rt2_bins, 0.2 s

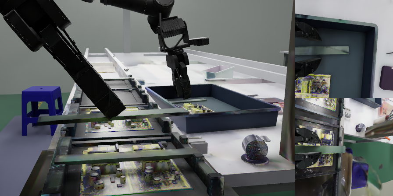R 260 -331 162, 60 4 -80, 6 -100 0, 24. L 560 348 29, 21 4 -98, 16 -99 0, 48. Camera 237 -718 254, 17 96 -21, 98 -18 0

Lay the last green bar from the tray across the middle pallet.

0 128 128 128 128 128 128 255 128 128 125 128 128 128 141
